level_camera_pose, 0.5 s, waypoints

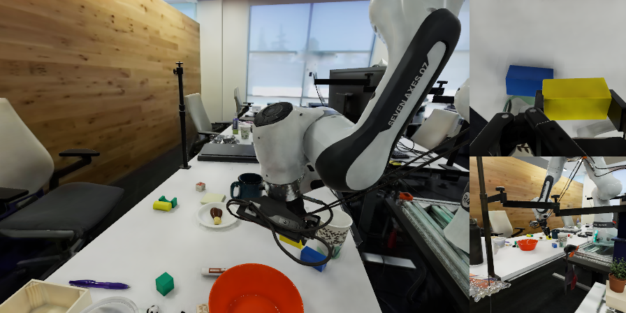R 151 375 479, 25 93 25, -77 3 64, 60. Camera 460, 0 33 95, 100 -1 0
R538594370525593525423503564060

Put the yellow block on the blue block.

R551593369525594523431500572020
